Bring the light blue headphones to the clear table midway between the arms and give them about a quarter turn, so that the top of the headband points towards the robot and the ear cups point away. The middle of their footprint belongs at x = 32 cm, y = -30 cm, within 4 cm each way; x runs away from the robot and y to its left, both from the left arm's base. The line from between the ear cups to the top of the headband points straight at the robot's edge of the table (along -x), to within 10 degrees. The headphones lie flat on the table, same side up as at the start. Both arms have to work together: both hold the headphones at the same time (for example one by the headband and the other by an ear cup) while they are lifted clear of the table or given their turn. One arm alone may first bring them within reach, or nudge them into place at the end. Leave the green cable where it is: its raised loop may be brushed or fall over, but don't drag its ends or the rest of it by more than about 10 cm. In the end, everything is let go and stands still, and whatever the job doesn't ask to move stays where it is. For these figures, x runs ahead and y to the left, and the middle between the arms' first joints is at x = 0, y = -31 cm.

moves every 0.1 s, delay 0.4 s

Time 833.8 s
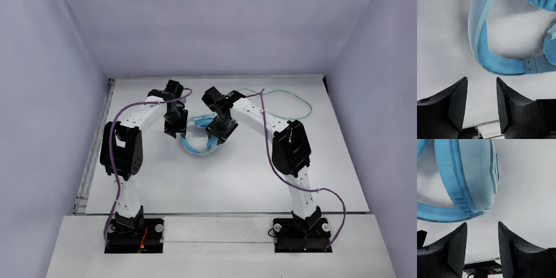C559 R506717378495598518580515442041 L469721384517597520598485489039

R508505497497493497500 L496509505497497501505
R502503496498495498500 L496509506497498501505
R500501498499496499500 L496509506498498501500
R500500498499497500500 L496508506
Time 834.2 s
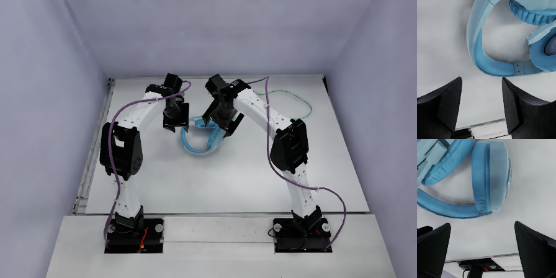C559 R508711385492597521585517450083 L470715388518595525598483493052

L496508506
R499506499 L497514507
R498511499 L497520508
R498522500 L498532509
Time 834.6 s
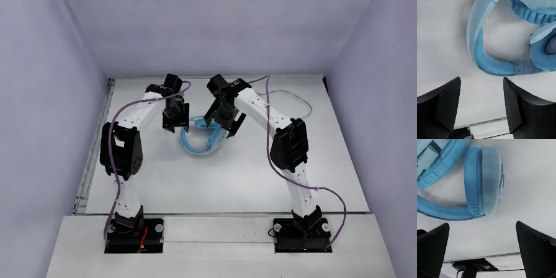C559 R510712385494598519587515452086 L470716388518595524598483494055

R498532501 L499545510
R498539501 L500552510497499501500
R496539504 L501552512
R494537506 L501541513
R494535506 L501532512
